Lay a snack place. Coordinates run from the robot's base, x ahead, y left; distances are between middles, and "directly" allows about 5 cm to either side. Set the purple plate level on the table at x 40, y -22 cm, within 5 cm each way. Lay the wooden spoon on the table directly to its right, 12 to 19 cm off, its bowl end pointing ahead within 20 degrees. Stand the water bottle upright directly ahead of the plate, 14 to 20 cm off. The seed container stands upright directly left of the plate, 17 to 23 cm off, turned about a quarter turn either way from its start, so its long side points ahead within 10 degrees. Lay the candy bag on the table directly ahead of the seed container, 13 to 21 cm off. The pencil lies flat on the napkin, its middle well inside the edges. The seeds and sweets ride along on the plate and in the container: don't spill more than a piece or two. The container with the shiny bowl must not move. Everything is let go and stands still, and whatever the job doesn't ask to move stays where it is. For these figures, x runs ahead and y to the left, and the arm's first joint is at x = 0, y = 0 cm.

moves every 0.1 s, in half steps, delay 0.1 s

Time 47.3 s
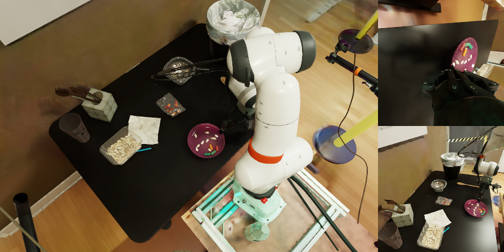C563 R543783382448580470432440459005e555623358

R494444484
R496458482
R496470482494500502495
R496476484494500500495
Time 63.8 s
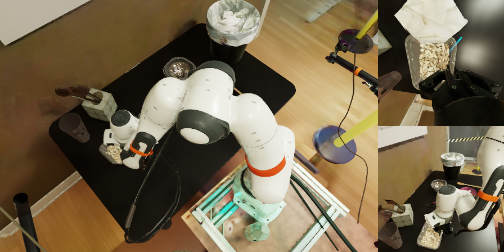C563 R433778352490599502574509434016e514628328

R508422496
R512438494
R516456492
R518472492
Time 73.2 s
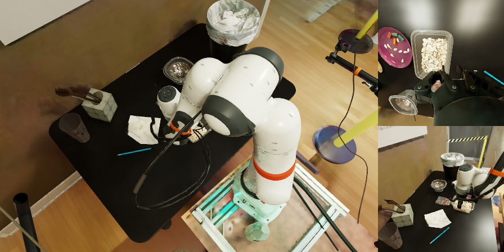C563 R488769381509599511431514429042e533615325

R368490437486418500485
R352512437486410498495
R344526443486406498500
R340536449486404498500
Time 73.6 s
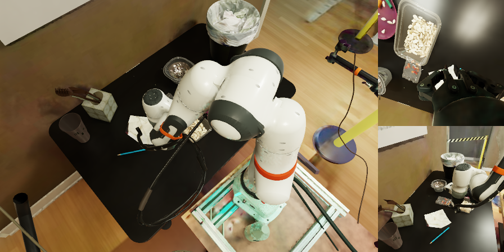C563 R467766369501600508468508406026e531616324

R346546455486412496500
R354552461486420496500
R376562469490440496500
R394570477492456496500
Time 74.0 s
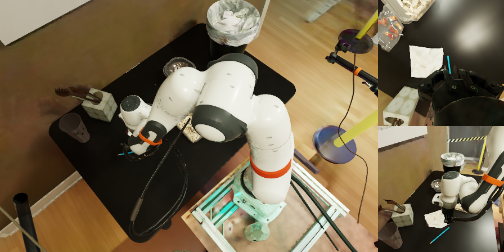C563 R446771361498600503510503401026e521623326

R422572484494474496500
R440572488496486496500
R460558494496494496500
R470544498
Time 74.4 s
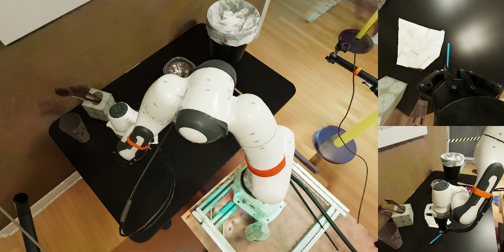C563 R436781358499600501521501402026e513630329

R480526500
R486512502
R490506502
R494502500
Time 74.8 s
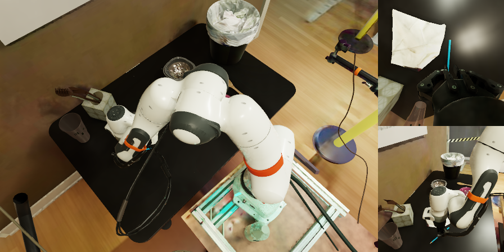C563 R434784358499600500521501402026e510634330

R496502500
R496504500
R496504500
R498504500
R498504500
R498504500
R498504500
R498504500
R498504498
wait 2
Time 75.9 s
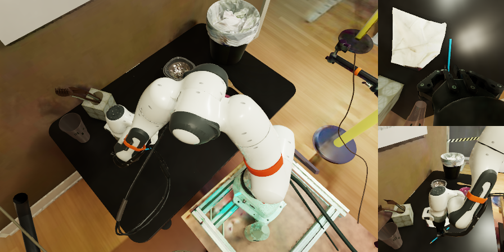C563 R434784359499600500521500402026e509634330

hold
hold
hold
hold
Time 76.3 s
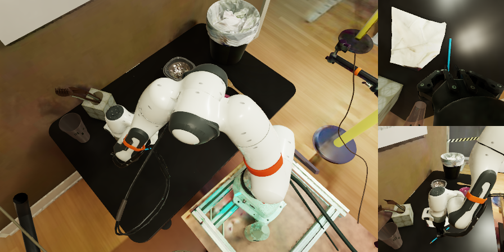C563 R434784358500600500521500402026e509634330

hold
hold
R502508502
R502516502
R502532502
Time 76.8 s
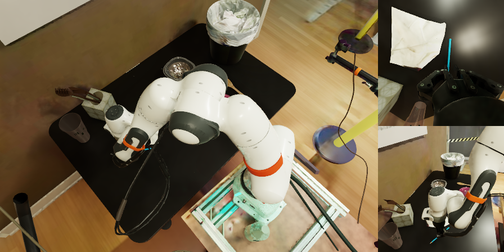C563 R434784358500600500521500402026e509635330

R500546502
R496546502
R492542504502498502500
R490530504
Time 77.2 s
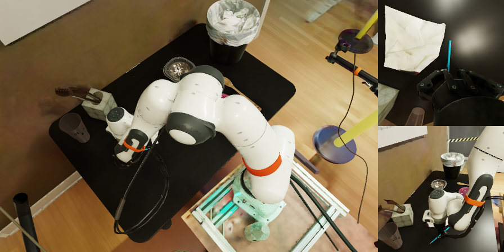C563 R436790358502600499521498402026e507638331

R488520506504498506500
R488510504504500506500
R490506504504500506500
R492502504
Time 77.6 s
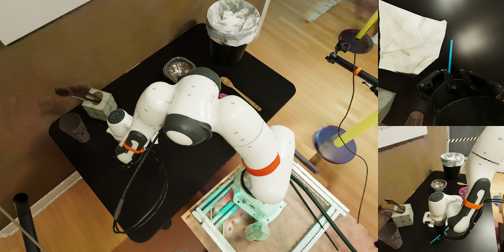C563 R435792358502600499522498402026e506640332

R492502504
R492502504
R492502504
R492502504
R496502502
hold
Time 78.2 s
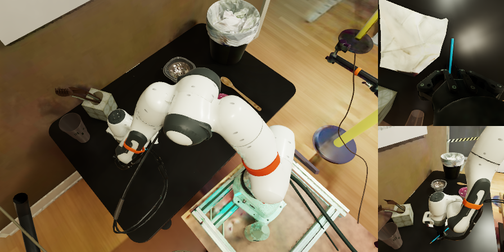C563 R434792359500600500522500402026e505640332

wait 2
R504502498
R504502498
R504502498
R506502498
R506502498
R506502498500500498474
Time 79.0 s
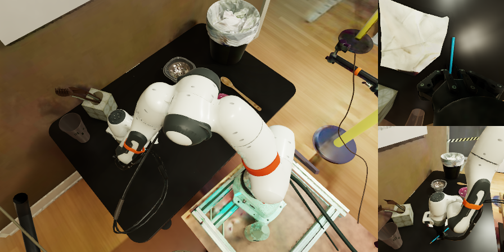C563 R433793359499600500522500402026e505640332

R506502498500500498474
R500500500500500500477
R500500500500500500488
R500500500500500500495
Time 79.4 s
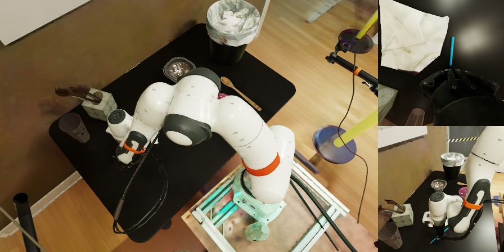C563 R433792359499600500522500402006e505640332

R502500500500500500495
R502500500500500500495
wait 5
R502490500
R502480500
R502456500
R502430500
R504422498
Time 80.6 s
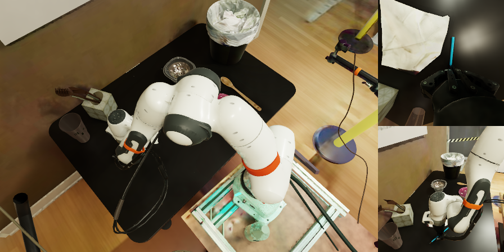C563 R432791359498600500522501402006e506639331

R510422496
R516440494
R520460494498500494495
R520474494498500494495
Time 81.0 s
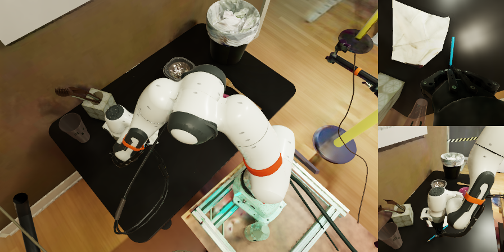C563 R431784360497600501522501402006e509636331

R518480494498500494495
R516482496498500494495
R514480496
R514480496
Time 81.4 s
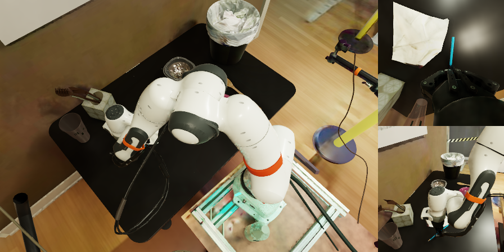C563 R432784359497600501522501402006e509635330

R514480496
R514480496
R512480496
R512480496
R510480498
R510482498
R510484498
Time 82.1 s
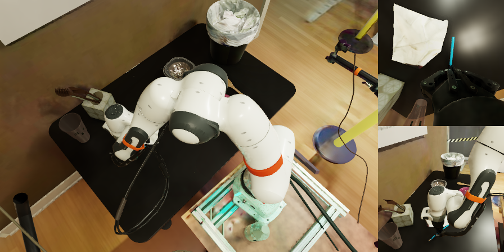C563 R432783359498600500522500402006e510634330

R508486498
R508490500
R508492500
R506492500
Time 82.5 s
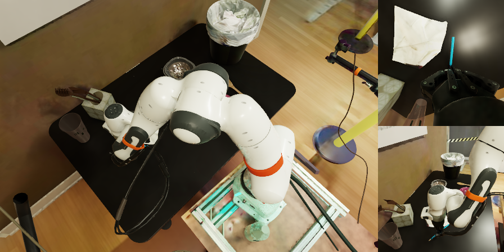C563 R433782359499600500522500402006e510634330

R504494500
R504494500
R504494502
R504494500
R504494500
R504494502
R504496502
R504496502
R504496502
R502496502
R506494508500508500495
R508492516500514500495
R514490536500536500495
R520488552500556500495
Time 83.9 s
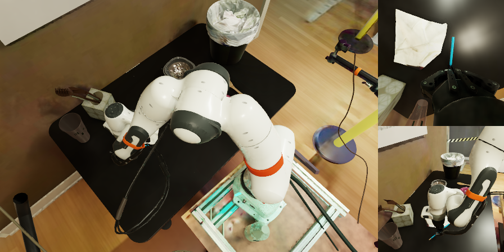C563 R434781361499600500517500401006e511633330

R528486572500578500495
R532486584500590500495
R534484588500598500495
R532484588498602500495
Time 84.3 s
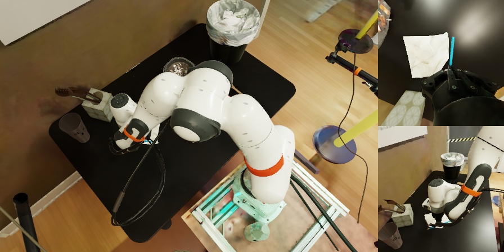C563 R439780374499600501476501403006e511633331

R528484586498602500495
R524484586498602500495
R516500574500588500495
R508516560500574500495
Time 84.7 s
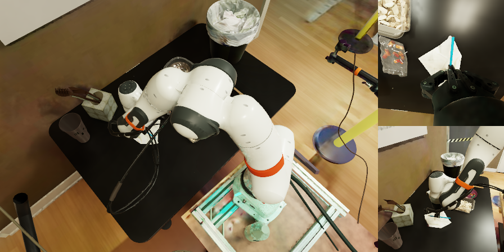C563 R445777387499600501432500426006e512633333

R498544536500548500495
R490568520500528498495
R486574510500514498495
R482572510502508500495
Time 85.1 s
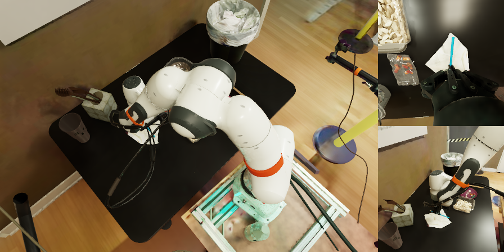C563 R448781390501600500420500440006e511635334

R478562510502506502495
R476552512502504504495
R476540512502504504495
R476534514502504504495
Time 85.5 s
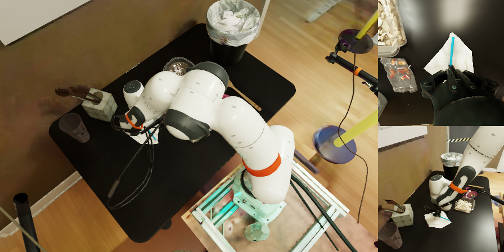C563 R448787390502600500419501441006e508639334

R478526514502504504495
R478522514502504504495
R480520512502504504495
R480520510502504504495
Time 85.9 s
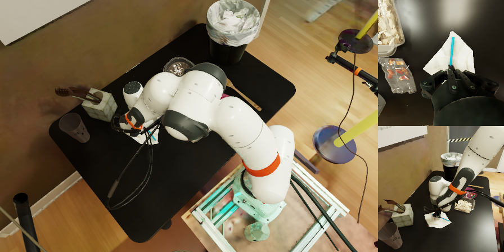C563 R447788390502600500419501441006e507640335

R482520510502504504495
R482520510502504504495
R482520510502504504495
R482520510502504504495
R482520510502504504495
R484518510
R488514508
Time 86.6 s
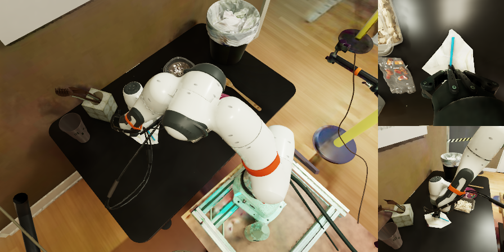C563 R446790391501600500419501442006e506641335

R492508506
R494502502
R496498502
hold
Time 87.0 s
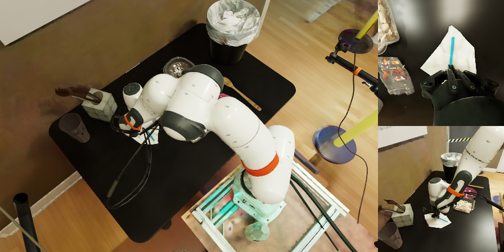C563 R445791392500600501418501442006e505642336

hold
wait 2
R500498500500500502523
R500498498500500502523
R500498498500500500521
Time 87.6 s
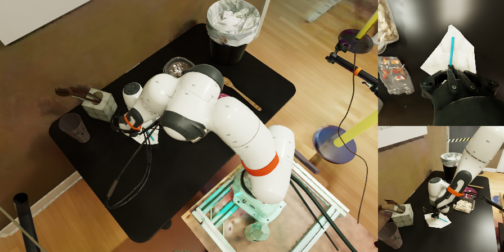C563 R445791392500600501418500443017e505642336

R502498498500500500512
hold
hold
hold
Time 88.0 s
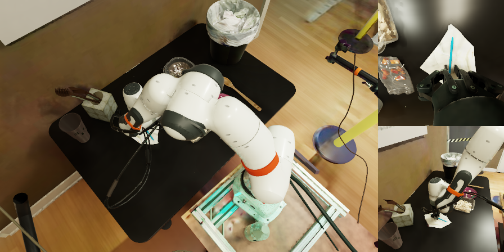C563 R445791392500600501418500443029e506642336

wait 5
R502480498
R502462498
R508426476500492498500
R514392454498486496500
R529368408494470492532
R545354370492458490532
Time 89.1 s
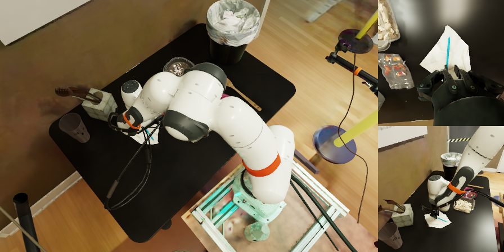C563 R443782389499600501420499439031e510636332

R557352346492450488530
R569352336492446488520
R577358336492444486511
R581362338494444486500
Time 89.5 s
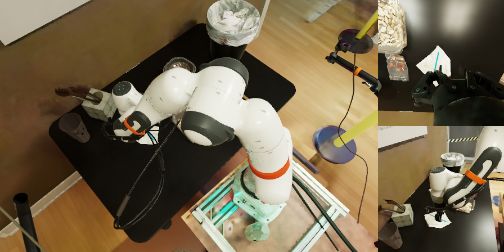C563 R445762366503600497437500423061e522621323

R585370342494442486500
R585374344496442486500
R587382344496442484500
R589386345498442484500
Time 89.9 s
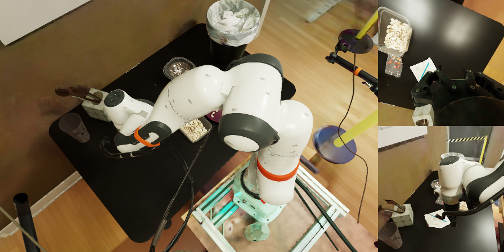C563 R453745341510599495459500409061e540611316

R589390347498440484500
R591394349500440486500
R591398353502440486500
R593400357502440486500
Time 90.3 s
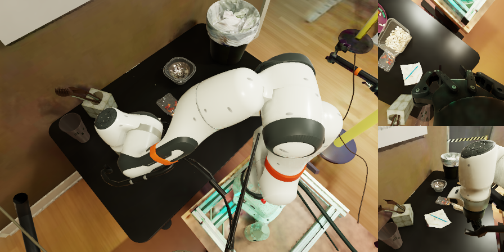C563 R463731315518598497486499401061e555606311

R599406363504438486500
R601412369506438486500
R609422371506436486500
R613428373506436486500
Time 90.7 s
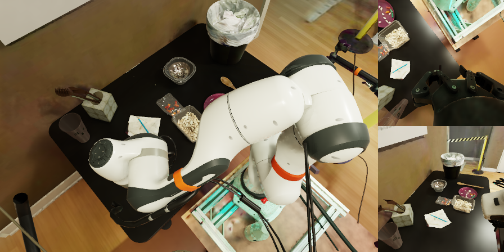C563 R476718292525597504516500401061e568605309

R623438375506434486500
R629444375506432488500
R635452383506432488500
R639458391506432488500
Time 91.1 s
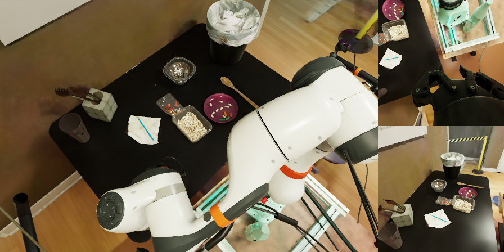C563 R493711270527595516548501412061e577605308

R643466405506434490500
R644474417506434490500
R646484435506436492500
R648490447506438494500
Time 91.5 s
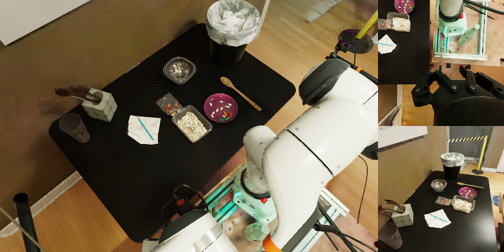C563 R514708253524593528574500433061e584606310

R652498463506440494500
R654504473506440496500
R646506483506444498500
R636508489504448498500
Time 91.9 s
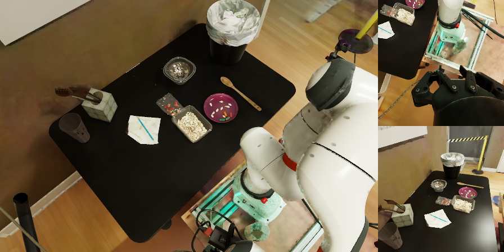C563 R537709245517591537591500458061e590608313

R612504495504456498500
R592502499504464498500
R562498504502474498500
R542496506502480498500
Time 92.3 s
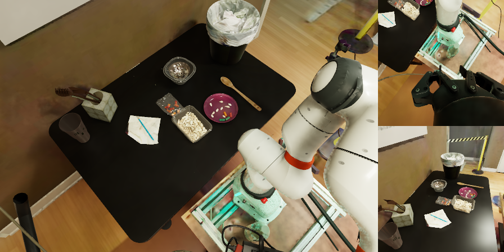C563 R553712242509591541597500476061e594609317

R522492508502488498500
R510492510502492498500
R504490510
R502490510
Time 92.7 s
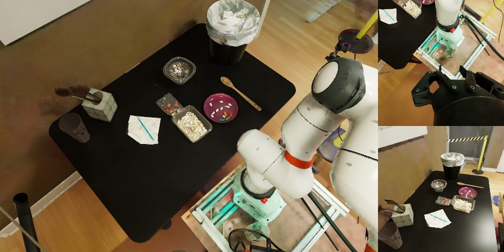C563 R556712242508591541598500480061e594609318

R502490510
R502490510
R502490510
R502490510
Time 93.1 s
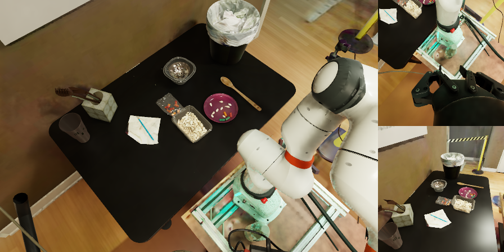C563 R556712242508591542598500481061e594609318

R502492506
R500492504
R500496502
hold
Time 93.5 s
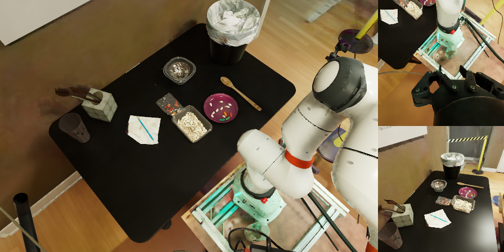C563 R556711243508590542598500482061e595610319

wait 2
R508506514
R516514526500496500500
R530532548502492500500
R542546568502488502500
R548556580502484502500
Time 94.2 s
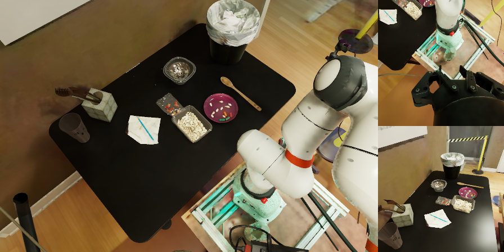C563 R560714247509589544599498484061e597611322

R548560586502484504500
R538562578500484506500
R528562568498486506500
R514562550494490506500
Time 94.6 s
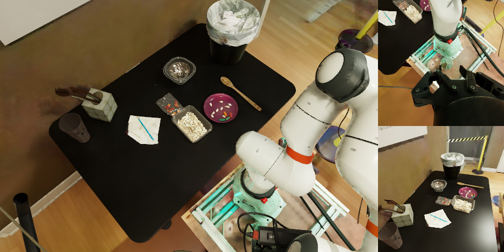C563 R568722260506587548600498491061e601615330

R502560536494494506500
R496552522494498504500
R494542512494498504500
R494528502494498502500
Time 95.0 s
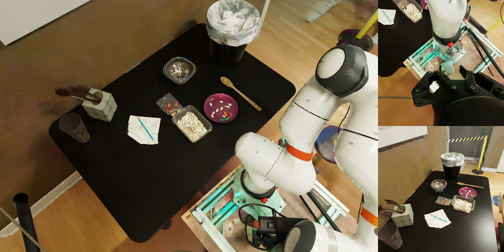C563 R569729266504588548600499493061e603617335

R496518496494498502500
R498512494494498502500
R498508492494498504500
R498508492496498504500
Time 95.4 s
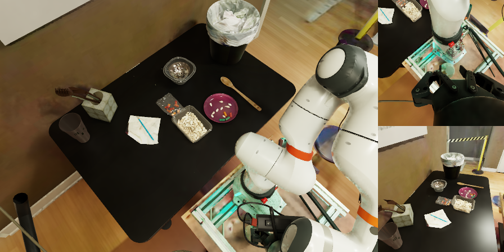C563 R569730266505588547600498493061e603617336

R498508492496498504500
R498508492
R498508492
R498508492
R498506494
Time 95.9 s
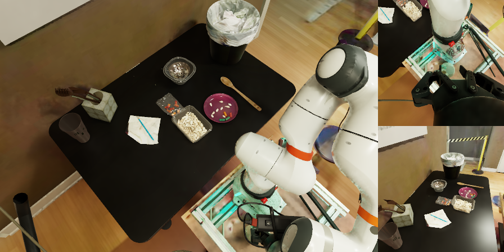C563 R568731266504588546600499494061e603617336

R498504496
hold
hold
hold
